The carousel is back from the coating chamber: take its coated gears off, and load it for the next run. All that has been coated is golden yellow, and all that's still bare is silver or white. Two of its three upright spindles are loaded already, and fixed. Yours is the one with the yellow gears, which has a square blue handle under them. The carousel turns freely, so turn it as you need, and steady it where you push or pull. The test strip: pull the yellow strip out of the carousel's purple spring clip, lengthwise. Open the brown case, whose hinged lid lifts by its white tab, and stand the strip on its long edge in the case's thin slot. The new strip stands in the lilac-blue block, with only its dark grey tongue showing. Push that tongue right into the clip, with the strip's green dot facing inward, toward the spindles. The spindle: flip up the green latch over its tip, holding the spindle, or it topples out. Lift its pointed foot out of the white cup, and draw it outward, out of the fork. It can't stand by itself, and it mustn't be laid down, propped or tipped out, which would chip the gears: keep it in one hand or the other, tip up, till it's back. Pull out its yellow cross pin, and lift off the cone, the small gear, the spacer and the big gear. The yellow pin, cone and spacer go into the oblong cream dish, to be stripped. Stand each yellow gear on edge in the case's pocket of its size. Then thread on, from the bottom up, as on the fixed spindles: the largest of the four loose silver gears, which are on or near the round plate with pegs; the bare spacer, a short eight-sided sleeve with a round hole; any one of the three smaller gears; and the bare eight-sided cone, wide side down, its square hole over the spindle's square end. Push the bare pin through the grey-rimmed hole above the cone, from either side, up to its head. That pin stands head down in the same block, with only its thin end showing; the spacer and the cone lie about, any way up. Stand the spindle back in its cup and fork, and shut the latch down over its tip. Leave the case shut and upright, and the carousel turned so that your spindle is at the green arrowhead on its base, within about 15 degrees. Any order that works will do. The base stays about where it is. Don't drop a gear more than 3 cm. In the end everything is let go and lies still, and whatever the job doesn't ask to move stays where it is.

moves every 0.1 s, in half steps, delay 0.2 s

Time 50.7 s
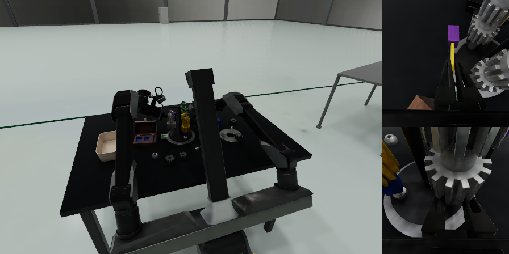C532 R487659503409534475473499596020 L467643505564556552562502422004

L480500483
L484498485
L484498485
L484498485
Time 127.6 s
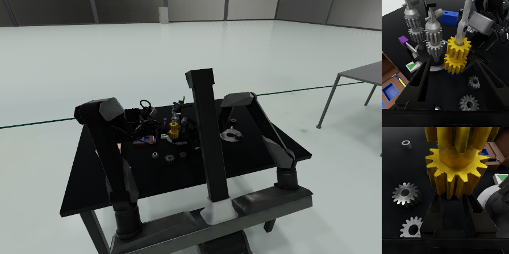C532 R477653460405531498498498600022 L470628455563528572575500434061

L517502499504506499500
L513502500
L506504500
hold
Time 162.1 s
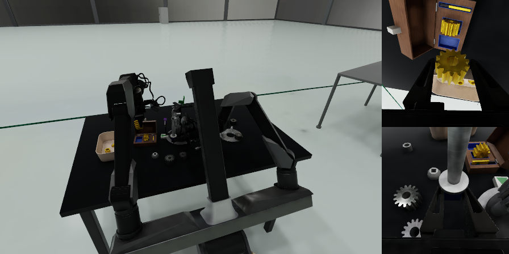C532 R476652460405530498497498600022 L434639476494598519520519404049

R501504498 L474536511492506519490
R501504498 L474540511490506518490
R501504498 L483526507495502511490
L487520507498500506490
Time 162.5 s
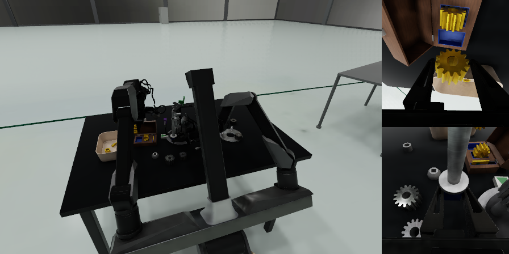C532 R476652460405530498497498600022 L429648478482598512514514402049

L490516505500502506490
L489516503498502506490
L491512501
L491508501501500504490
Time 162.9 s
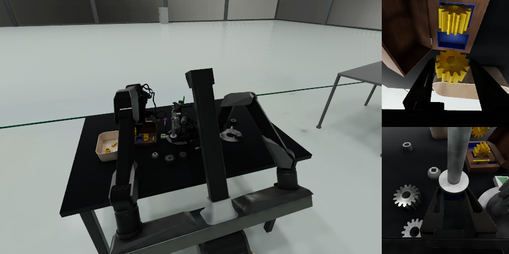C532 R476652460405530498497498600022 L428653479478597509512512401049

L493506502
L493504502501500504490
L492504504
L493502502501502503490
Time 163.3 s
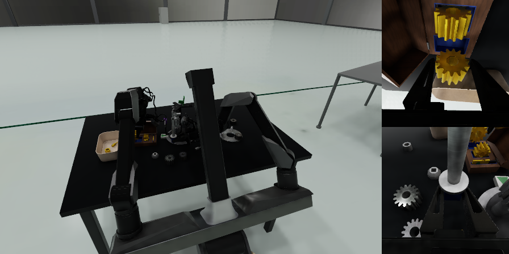C532 R476652460405530498497498600022 L427657479476597507511510401049

L494498500
L495492503
L495490503
L495490503
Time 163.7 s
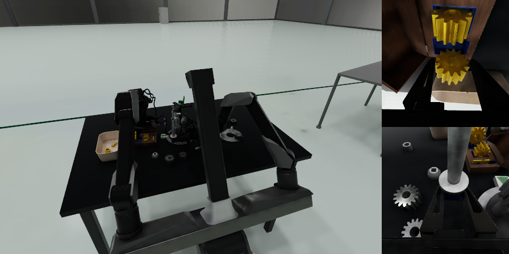C532 R476652460405530498497498600022 L427659479475597507510510401049

L495490503
L495488503
L495490503
L495490503
L495490503
L495490503
L495490503
L495490503
L495490503
L495490503
L495490503
L495490503
L495490503
L495490503
L495490503
L495490503
L495490503
L495490503
L495490503
L497492501
L497494501
L498496499
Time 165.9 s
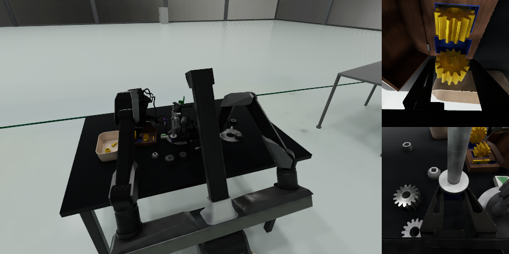C532 R476652460405530498497498600022 L426659479475597508510510401049

L498496499
L498496499
L504494501
L510494503502496501490
L515494505
L516498503
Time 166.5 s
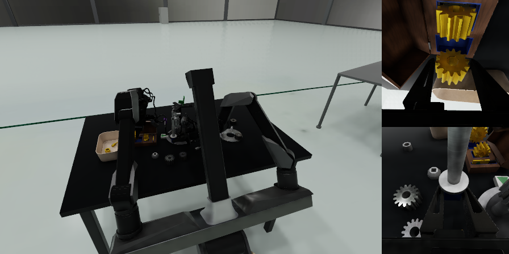C532 R476652460405530498497498600022 L426658480474596508511511401049

L515500505501498498490
L515500505
L515500505500498500490
L511506504500498500490
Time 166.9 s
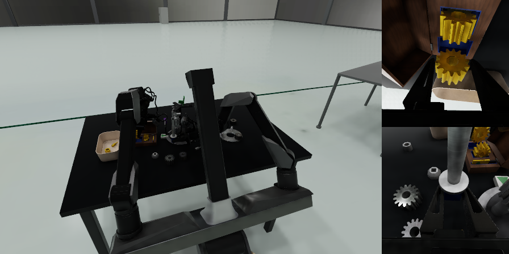C532 R476652460405530498497498600022 L428657480474596508513512402049

L507512504
L503516499
L501518498
L499512497
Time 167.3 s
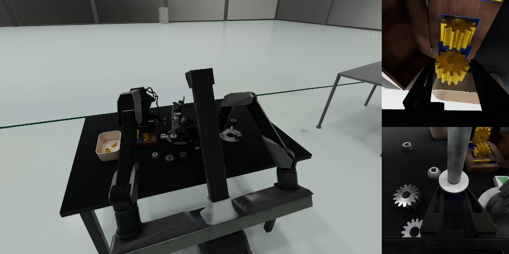C532 R476652460405530498497498600022 L430658481474596508514512402049

L501510498
L502510501
L501510498
hold
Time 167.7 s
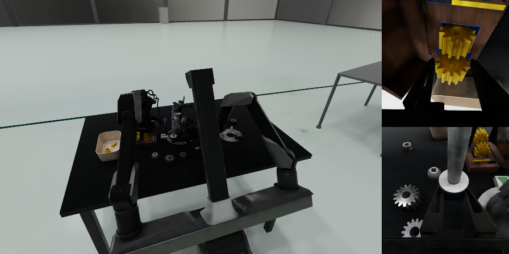C532 R476652460405530498497498600022 L430661481474596508514511402049

hold
L500496500
L500496500
hold
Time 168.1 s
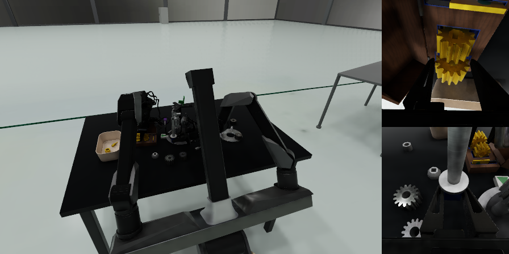C532 R476652460405530498497498600022 L430663480474596507514511402049

hold
hold
hold
L500500500501500498514
L500500500501500498511
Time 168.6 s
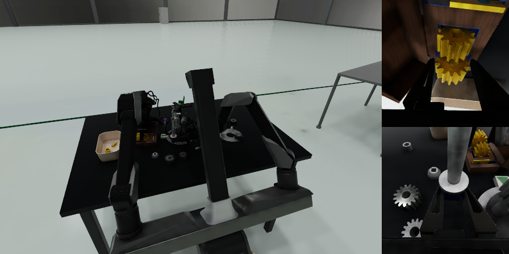C532 R476652460405530498497498600022 L430662480474596508514511402049

L500500500500500500506
L501506498
L503510497
L503512497
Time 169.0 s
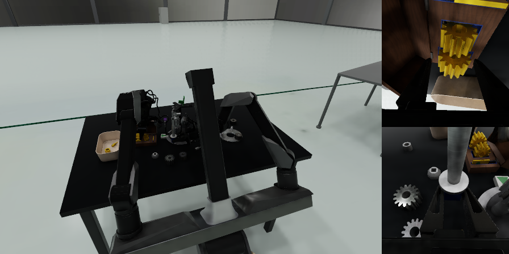C532 R476652460405530498497498600022 L430661481475596510515514402059

L505480497498500499500
L507450498501498498500
L505438510513488493500
L505444516522482490500
L504460514521480488471
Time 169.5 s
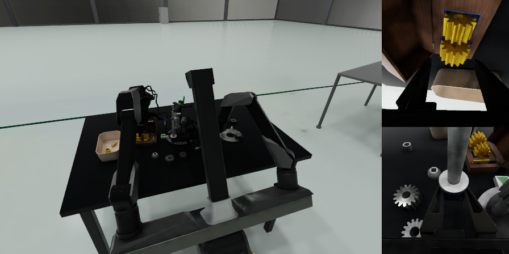C532 R476652460405530498497498600022 L429653481475596511517516403059

L503466509517480486471
L505474512517478486484
L504480516517474486500
L504486516515472484500
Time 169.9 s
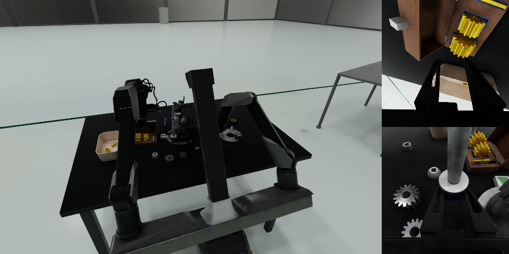C532 R476652460405530498497498600022 L431644484481596522533527410032

L504496516514474483500
L503498518512474483500
L504500516510472482500
L504500520512472483500
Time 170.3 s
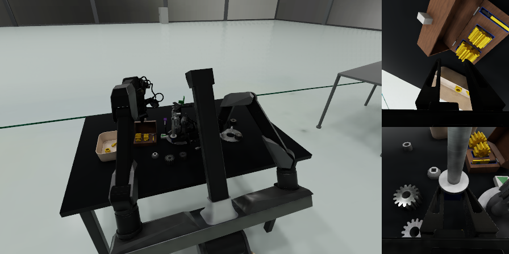C532 R476652460405530498497498600022 L431640488487594530554533422031

L504500522512472483500
L504500520510472482500
L505500518510472482500
L504504520509472484500
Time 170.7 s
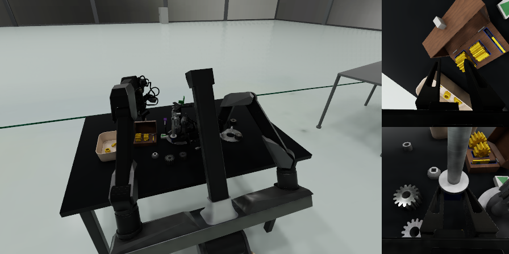C532 R476652460405530498497498600022 L432638491492593537573531440031

L505506518507474483500
L505506518508474481500
L504506520510472482500
L505506518508472481500
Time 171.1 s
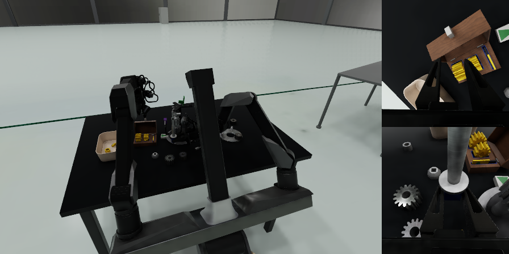C532 R476652460405530498497498600022 L432636495495590543588525459031

L508506515506472481500
L507508519507472483500
L509512519509474484500
L508522515509476486500
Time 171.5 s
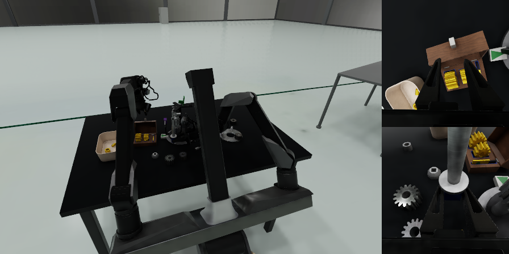C532 R476652460405530498497498600022 L433635499496587549597515482031

L508526509505480489500
L506524506505486491500
L507520504502492494500
L506522502500492494500
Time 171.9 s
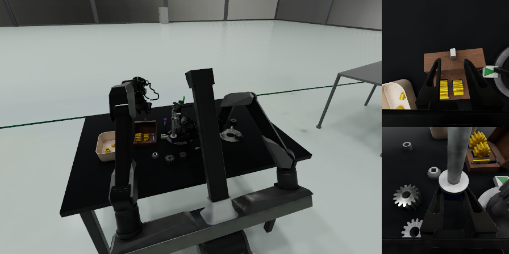C532 R476652460405530498497498600022 L433637503495583555600507500031

L507522504502490492500
L507526504502488494500
L506524502501492496500
L506518500
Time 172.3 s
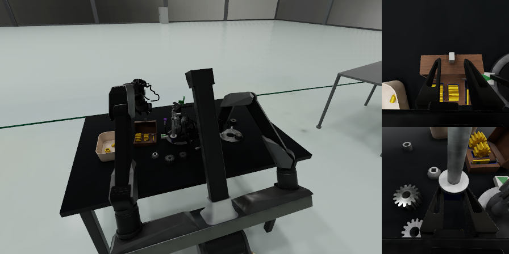C532 R476652460405530498497498600022 L433639504494581558600502508031

L505514497
L504510499
L504512499
L504510499
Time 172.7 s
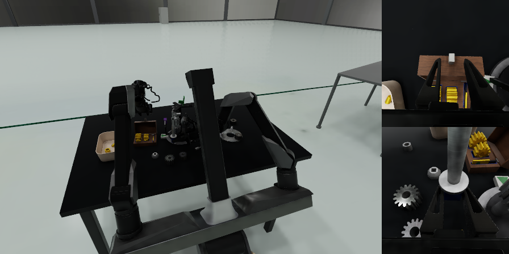C532 R476652460405530498497498600022 L433640505493581559599501511031

L504510499
L504510499
L504510499
L504508499
L504506499
L504508499
L503508499
L503506499
L502506501
L502506501
L502506501
L502506501
L502506501
L502506501
L502506501
L502506501
L502506501
L502506501
L502506501
L502506501
L498524506496500499500
L495542511
L495548517
L494542521
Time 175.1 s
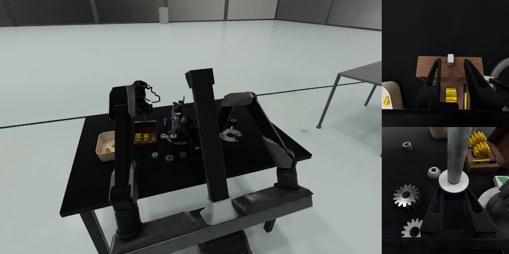C532 R476652460405530498497498600022 L434643506494581558599500510031

L498528514498500499478
L498514506498500499478
L499506502500500500489
hold
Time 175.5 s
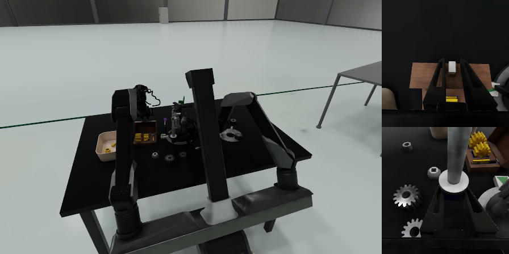C532 R476652460405530498497498600022 L433648508494582557599500511015

hold
hold
hold
hold
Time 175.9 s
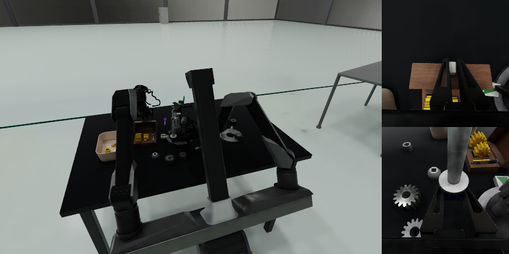C532 R476652460405530498497498600022 L433648508494582557599500511010

L503484478504500499500
L506468454508500500500
L509464431508502502500
L505464422508500502500
L506478420508500502500
L506488418508500502500
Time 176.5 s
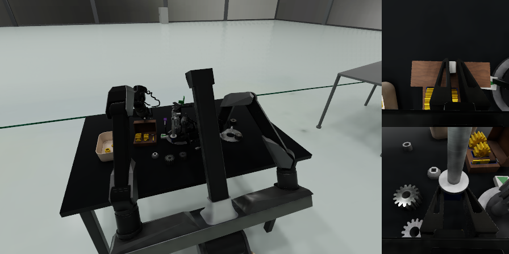C532 R476652460405530498497498600022 L434644501493577563599500511010

L506502420506500502500
L506512420506500502500
L507524425506500502500
L506534426504500501500
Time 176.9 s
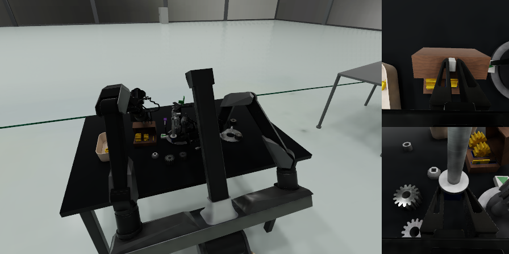C532 R476652460405530498497498600022 L435642488493572569599499511010

L504544432504502501500
L503552436504502501500
L504568440502500501500
L504580445501500503500
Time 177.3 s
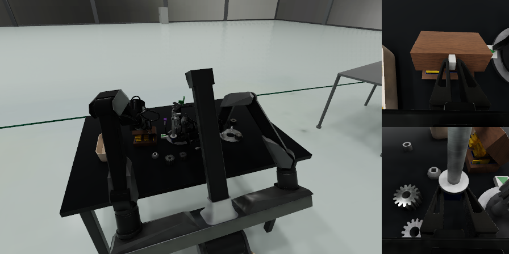C532 R476652460405530498497498600022 L436646477493565575599499511010

L504566461
L502548473489500501514
L499520489492500500514
L499508496496500501509
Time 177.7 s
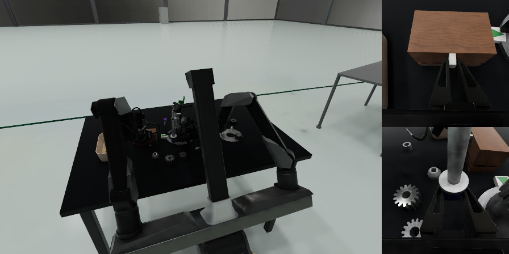C532 R476652460405530498497498600022 L437657469492563577599500510015

L499504497
L501504496
L501504496
L501504498
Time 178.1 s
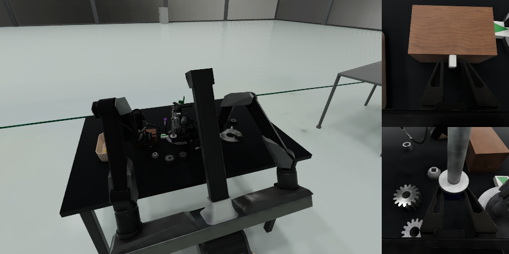C532 R476652460405530498497498600022 L437658469492564577599500510024

L506486475498504499500
L513468452498506499500
L524464449503518499517
L532468458507530498517
L533482460505532497537
L532488464503532499530
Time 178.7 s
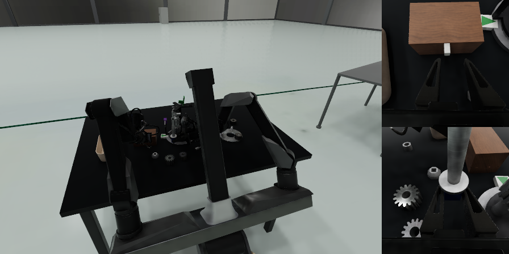C532 R476652460405530498497498600022 L441653462500563578600499501035

L533490466504532499516
L533492466505532497500
L534500464503532497500
L531502466503532499500
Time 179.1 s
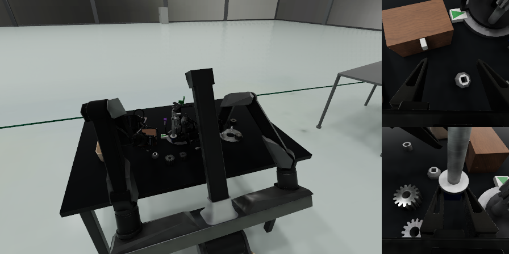C532 R476652460405530498497498600022 L448650455521559578597498476068

L532508464501532498500
L532512464501532498500
L534520464501532498500
L534524464501532498500
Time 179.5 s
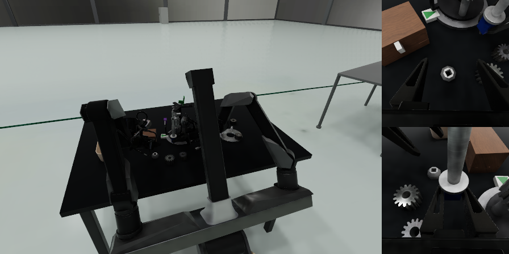C532 R476652460405530498497498600022 L456650449540556573588498453068

L534530464501534498500
L531532466499532497500
L520526477496518499500
L517522480496514499500
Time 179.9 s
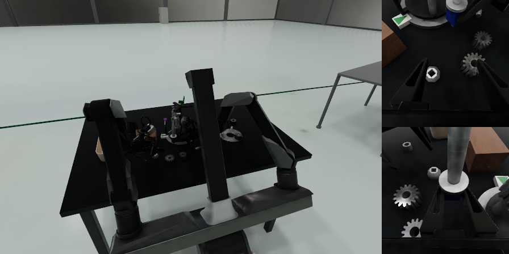C532 R476652460405530498497498600022 L463652443558552563574500432068

L521518479499518497500
L521520479499518497500
L519518481498516499500
L510512486496508499500
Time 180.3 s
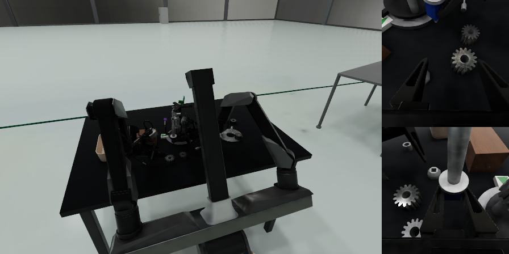C532 R476652460405530498497498600022 L467655440566550556565500424068

L510510488496506499500
L512510487496510499500
L513512485496512499500
L512512487498512499500
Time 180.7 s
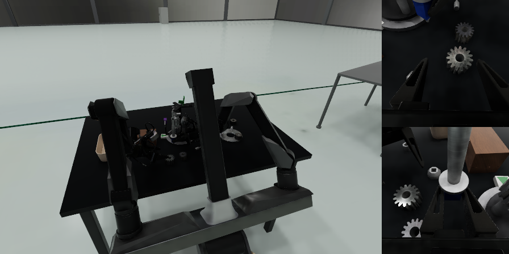C532 R476652460405530498497498600022 L468657438569550552560501420068

L514512490499510497500
L509508492496506499500
L504506493
L503502497
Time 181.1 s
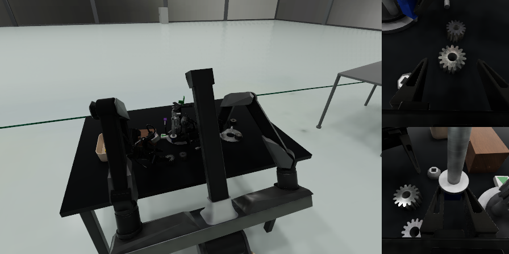C532 R476652460405530498497498600022 L471658436573549547554500416068

L503502499
hold
hold
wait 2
L511518505
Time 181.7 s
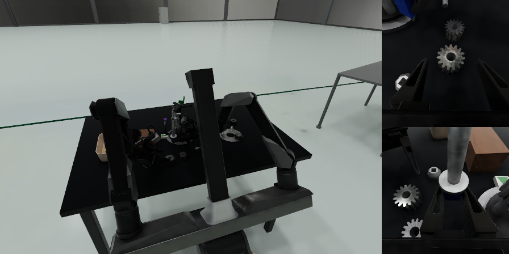C532 R476652460405530498497498600022 L471659436573550547554500416068

L519534512
L524548511
L525554508494500500500
L516538501494500500472
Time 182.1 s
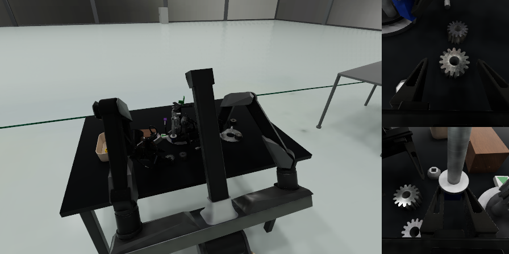C532 R476652460405530498497498600022 L473661438573549548554502416068

L508522494494502500472
L502508494496500501484
L499502497498498499490
L498502499498500499490
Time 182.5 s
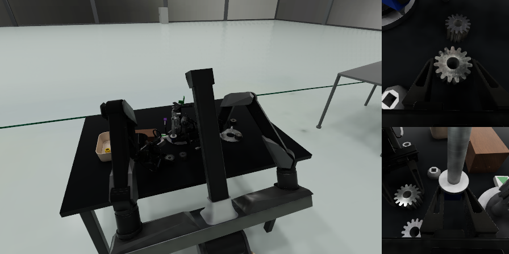C532 R476652460405530498497498600022 L476667439573550546553501415051

L499504497498500499490
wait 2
L501484503
L502462507
L500438506
L501420511509500499490
L485398514513498498490
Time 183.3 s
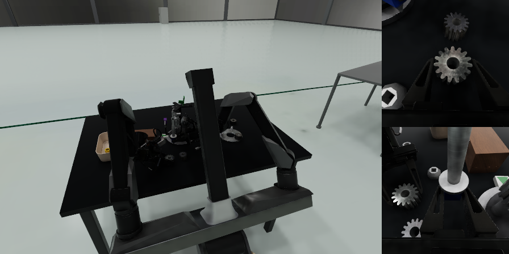C532 R476652460405530498497498600022 L476665438573553543553496416051

L469388513513496498490
L450380518515494498490
L439382523515492500490
L450382535512488502490
